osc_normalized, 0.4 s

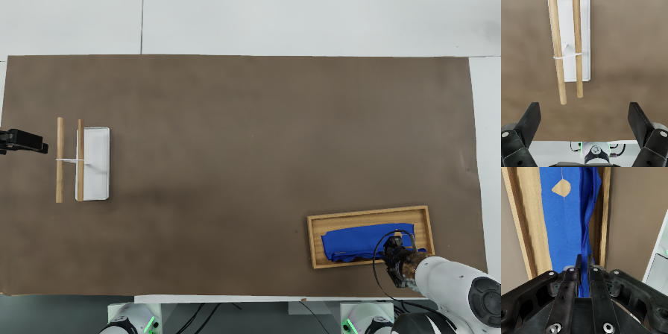R 278 -379 100, -1 0 -100, -100 -8 1, 9. L 549 489 306, -7 -2 -100, 2 -100 2, 89. Camera 457 -3 878, 10 0 -100, 0 -100 0

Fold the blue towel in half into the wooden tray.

[0.218, 0.016, -0.127, 0.005, 0.005, -0.003, 1.00, 0.000, 0.000, 0.000, 0.000, 0.000, 0.000, -1.00]
